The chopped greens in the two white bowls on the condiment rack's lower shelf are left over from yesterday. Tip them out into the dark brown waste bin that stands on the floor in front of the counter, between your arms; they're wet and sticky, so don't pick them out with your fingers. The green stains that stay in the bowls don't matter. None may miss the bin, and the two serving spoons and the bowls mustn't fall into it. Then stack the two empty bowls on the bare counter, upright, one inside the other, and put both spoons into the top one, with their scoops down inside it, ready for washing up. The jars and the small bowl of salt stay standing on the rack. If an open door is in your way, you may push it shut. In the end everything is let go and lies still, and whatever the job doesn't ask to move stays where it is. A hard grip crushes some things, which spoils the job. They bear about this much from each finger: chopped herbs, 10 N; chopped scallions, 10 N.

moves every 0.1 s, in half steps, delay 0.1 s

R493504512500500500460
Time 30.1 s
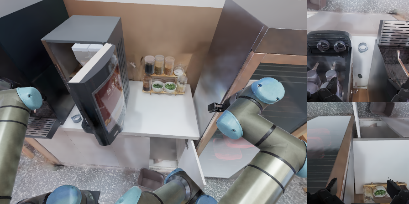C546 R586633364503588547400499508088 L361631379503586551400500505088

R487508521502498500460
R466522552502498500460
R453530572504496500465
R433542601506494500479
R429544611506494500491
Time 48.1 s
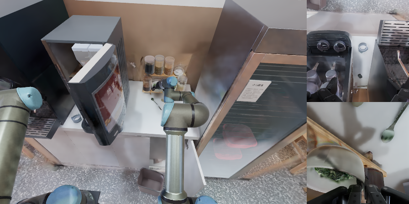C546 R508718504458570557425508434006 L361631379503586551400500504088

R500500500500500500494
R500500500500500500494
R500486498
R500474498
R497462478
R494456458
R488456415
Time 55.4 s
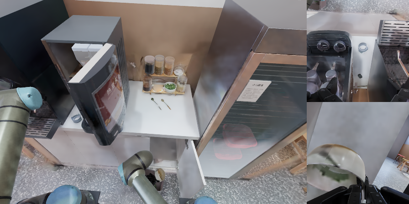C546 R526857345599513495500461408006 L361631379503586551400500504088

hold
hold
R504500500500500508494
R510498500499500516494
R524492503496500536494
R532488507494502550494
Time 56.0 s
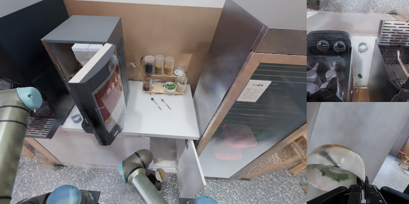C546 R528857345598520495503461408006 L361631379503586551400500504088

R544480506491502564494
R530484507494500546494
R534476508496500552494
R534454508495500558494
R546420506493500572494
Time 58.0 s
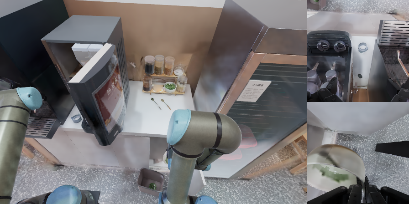C546 R539762348499600492512493401006 L361631379503586551400500504088

R459366512515546521494
R459366512515548523494
R461366514515548523494
R463372526519550523494
R462378538521552521494
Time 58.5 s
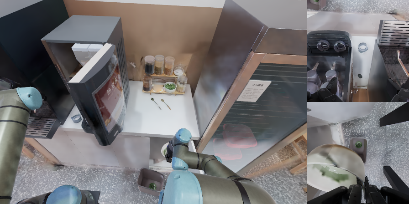C546 R530732351481598508475503403006 L361631379503586551400500504088

R465396566523554521494
R468408583523556519494
R473436609523556517494
R476454619525554515495
R484480633525552513495
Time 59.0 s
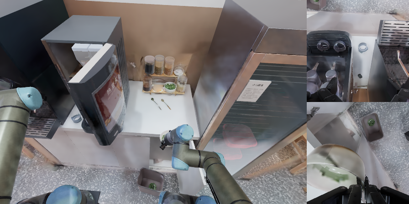C546 R522712368476591534436512424006 L361631379503586551400500504088

R486490635526548511495
R489502640522546509495
R489502642522546509495
R489502642524548509495
R489502642524548509495
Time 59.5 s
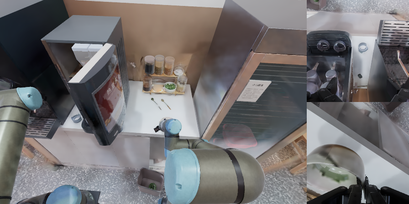C546 R520711399487581558411517457006 L361631379503586551400500504088

R490508632522544509495
R492512626520540509495
R496534596514526505495
R496552576510516502495
R500564542504506500495
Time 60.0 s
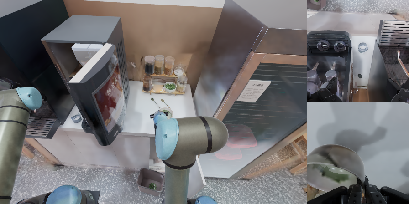C546 R518715425502571571402516487006 L361631379503586551400500504088

R501560530
R501544514
R500532508
R500514502500500500515
R500506502500500500515
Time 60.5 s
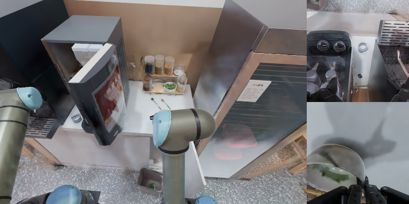C546 R518726430504570571402516489006 L361631379503586551400500504088

R500498502500500500515
hold
hold
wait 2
R500484500
R500472498
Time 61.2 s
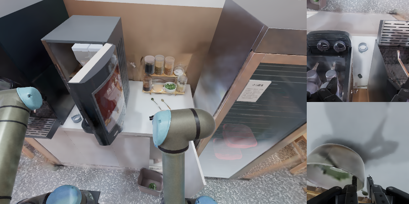C546 R518726430504570571402516489020 L361631379503586551400500504088

R502442498
R502424500
R508424532
R515440563500500502500
R525462607500502504500
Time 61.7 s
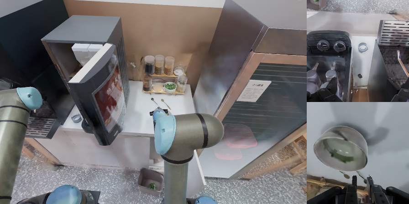C546 R518713433503570571402516490020 L361631379503586551400500504088

R528472627
R531478646500502504500
R533480644500502504500
R533480644498504504500
R533480644498504504500
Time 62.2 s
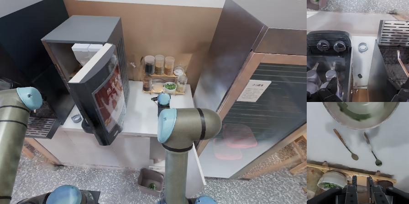C546 R525705463502570571401512491020 L361631379503586551400500504088

R531478646
R533482646500502504500
R530492640
R528506631500502504500
R519528603
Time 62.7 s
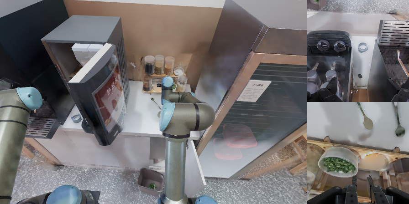C546 R532701495502570571401510493020 L361631379503586551400500504088

R514540579
R506544542
R505534526
R502520508
R502510504
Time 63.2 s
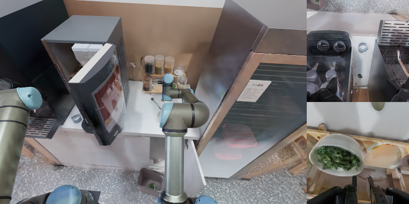C546 R534707509502570571401509494020 L361631379503586551400500504088

R500504500
R500504500
R500504500
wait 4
R500512502
R500524504
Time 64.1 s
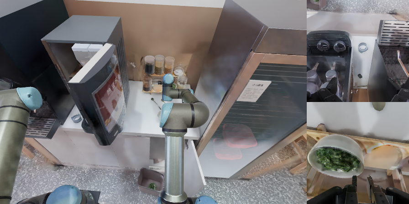C546 R534708509502570571401509494020 L361631379503586551400500504088

R502542508
R502548510
R502544508
R500532506
R500516502500502500480
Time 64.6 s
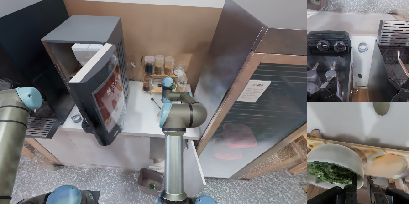C546 R534717511502570571401509494020 L361631379503586551400500504088

R500506502500502500480
R500500500500502500481
R496500500500500500493
R498500500500500500493
R498500500500500500493
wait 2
R498486500
R498474498
R497462476
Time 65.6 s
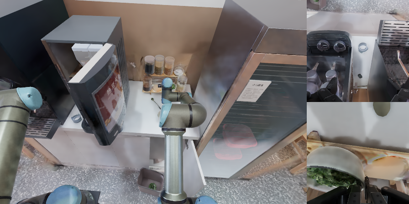C546 R534718511502571571401509494007 L361631379503586551400500504088

R496452458
R488454415
R483452391
R480456363498496500493
R483456359498494500493
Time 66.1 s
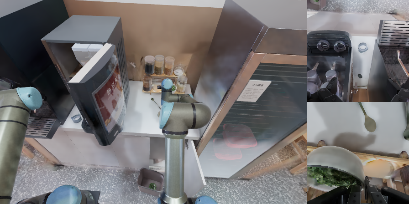C546 R532710495502571570401509494008 L361631379503586551400500504088

R481464353494486498493
R481472353492480498493
R481480353486472495493
R485486353484470495493
R485492353482466495493
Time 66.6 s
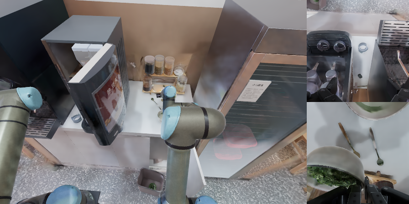C546 R527704462494576565403510480008 L361631379503586551400500504088

R485496355482464495493
R485496355482462495493
R485496355482462493493
R485496355480462495493
R485498355480462495493
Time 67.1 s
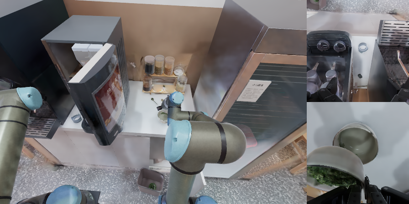C546 R524704429481585549413508452007 L361631379503586551400500504088

R485498355480462495493
R485498355482462493493
R485498355482462493493
R485500355482464495493
R487502355480462495493
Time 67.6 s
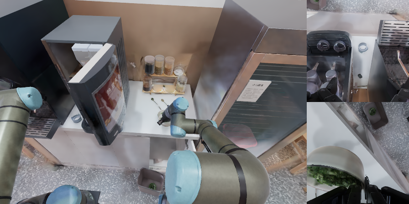C546 R520705396474592528432502427007 L361631379503586551400500504088

R487504355480462493493
R493516359480458491493
R496530362480456491493
R508556376480452489493
R515572387483452485493
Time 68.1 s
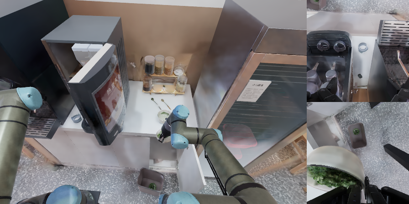C546 R518709364474597503458492410007 L361631379503586551400500504088

R528596415485452483493
R535610432487452483493
R544626462489454483493
R547630474493456482493
R551634490493458482493
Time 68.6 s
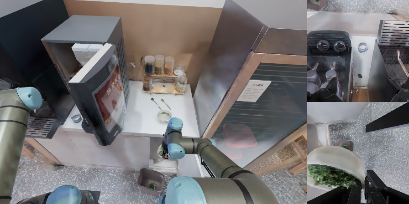C546 R525732348489598486492485401007 L361631379503586551400500504088

R552634494495458482493
R552636498495460484493
R552636498495460484493
R548628498495462484493
R546620498495464484493
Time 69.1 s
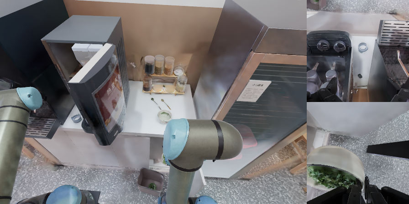C546 R537762347508598481521480404007 L361631379503586551400500504088

R538598500497472488493
R532582499496476490493
R520552501498484494493
R514536501498488496493
R506514502
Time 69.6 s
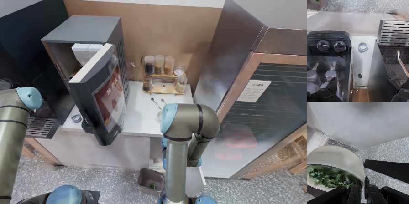C546 R544782347520596481538475411007 L361631379503586551400500504088

R504506502
hold
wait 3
R498512500500500496493
R498524500500500494493
R492562498503500486493
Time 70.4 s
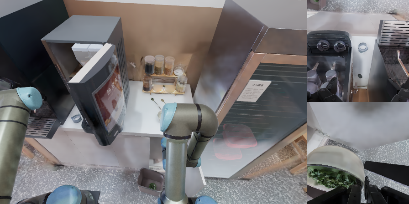C546 R545784347522596481539474412007 L361631379503586551400500504088

R490588498503500482493
R486622497503500474493
R486636497501502472493
R484646495503500470493
R484646495503500470493
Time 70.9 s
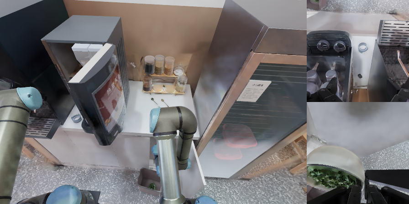C546 R542807347538591483533470411007 L361631379503586551400500504088

R484646497503500468493
R486646495501500468493
R484644495503500468493
R484640493503500468493
R478614495504500460493
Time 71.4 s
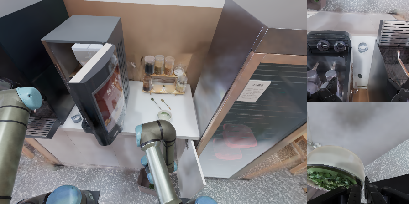C546 R539840346559580486525465410007 L361631379503586551400500504088

R476588495504500454493
R468550495507500442493
R464530492507500436493
R460512494507500432493
R462510494507500434493
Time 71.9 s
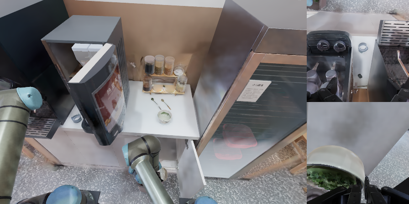C546 R532855346586549488510461408007 L361631379503586551400500504088

R470508495507500444493
R474508495506498452493
R484506493503500468493
R488506495503500478493
R498502496500500492493
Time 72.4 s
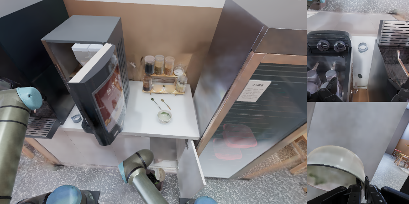C546 R526857345598514490496465407007 L361631379503586551400500504088

hold
hold
hold
hold
hold
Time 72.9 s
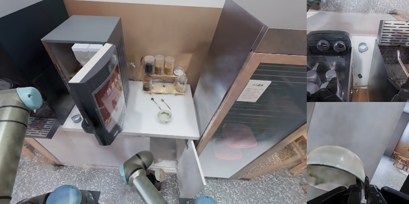C546 R526857345599512490495465407007 L361631379503586551400500504088

hold
hold
hold
R504498500500500506493
R510498500497500514493
R524494501495498532493
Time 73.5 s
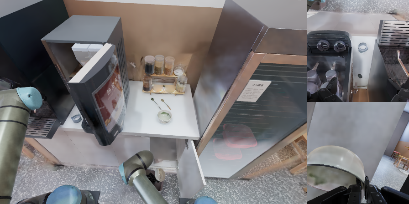C546 R526857345599514490496465407007 L361631379503586551400500504088

R534492504494498548493
R544482504493498566493
R546480504491498568493
R534480504494498550493
R534458506494498550493
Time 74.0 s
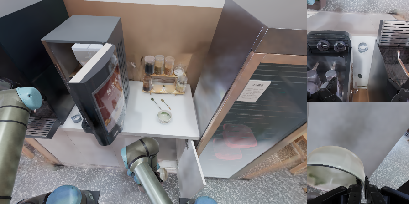C546 R534854345585552490512461409007 L361631379503586551400500504088

R534438506493498556493
R540396504491498562493
R530382503493498554493
R524364503496500544493
R520362503496500540493
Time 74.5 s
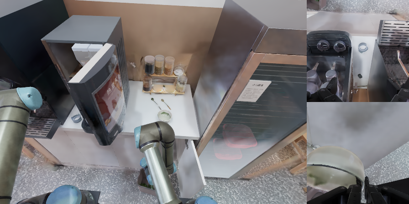C546 R541835346557581487529465411007 L361631379503586551400500504088

R516358505498502536493
R514358505498504536493
R508356504502508534493
R504356506502512534493
R496354506505518530493
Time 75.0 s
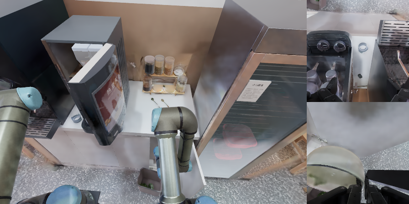C546 R544803346531594485535474410007 L361631379503586551400500504088

R492356508507522530493
R484358505509526526493
R480360507511530527493
R474360509513536523493
R470362509513540523493
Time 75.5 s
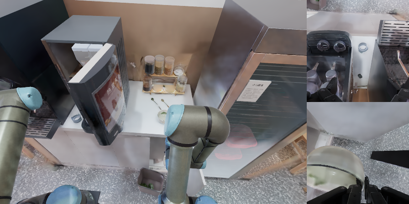C546 R541771348507599487521486403007 L361631379503586551400500504088

R466364508513542521493
R466366508513542521493
R466366508513542519493
R466366508513542519493
R463366512513542521493
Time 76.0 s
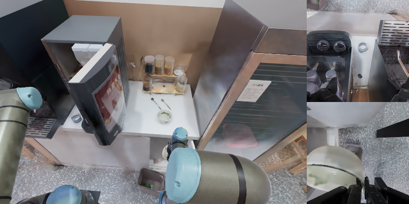C546 R533740349489599498490497401007 L361631379503586551400500504088

R465368514515544521493
R465372526517546521493
R466378538517550519493
R467396565521552519493
R470410581521554519493
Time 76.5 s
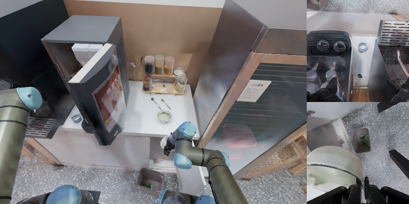C546 R525711355476596517455505411007 L361631379503586551400500504088

R475438603525554517493
R479456615523554515493
R484484627526552511493
R486494633524550511493
R488504636524550509493
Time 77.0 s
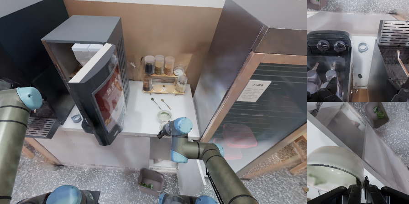C546 R520700379478587545422512438007 L361631379503586551400500504088

R488504636524548511493
R490506636524548509493
R490506636524548509493
R492512630520542507493
R494516624518536507493
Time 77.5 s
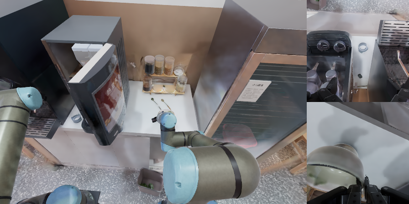C546 R518701410493575566404514474007 L361631379503586551400500504088

R499524602510522504493
R500528584506514502493
R501524554
R502518538
R501508516
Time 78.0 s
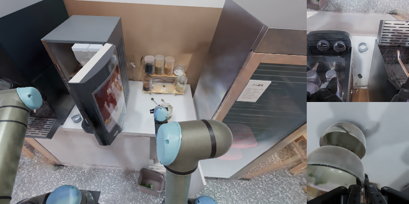C546 R517705429501570571401512489007 L361631379503586551400500504088

R502504508
hold
hold
R502512502
R502524502
R502534500
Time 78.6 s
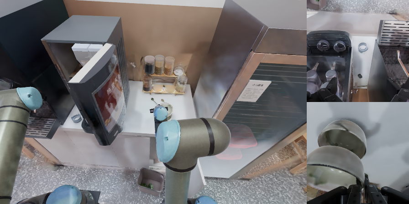C546 R517707431501570571401512489007 L361631379503586551400500504088

R502538498
R502538500
R502538500
R500532500
R500528498
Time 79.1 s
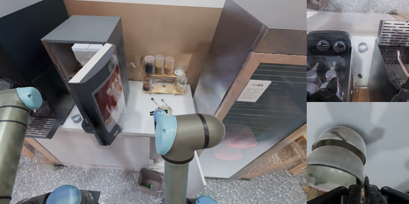C546 R518714431501570571401512489007 L361631379503586551400500504088

R500516500500500500514
R500508500500500500513
R500502500500500500513
hold
hold
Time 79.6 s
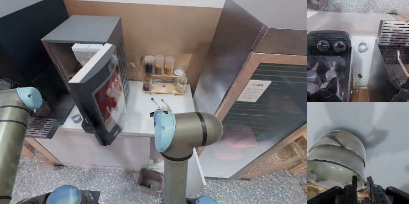C546 R518717431501570571401512489020 L361631379503586551400500504088

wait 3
R500488498
R500476496
R500448496
R500432496498498500500
R501438512490494500510
R501458526482490497510
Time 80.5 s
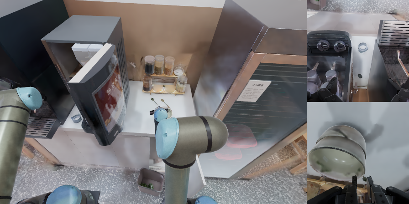C546 R518709430501571570401512488021 L361631379503586551400500504088

R503494554468484495509
R505516570458480492500
R508536588448474490500
R508542592444472489500
R507546596442470489500
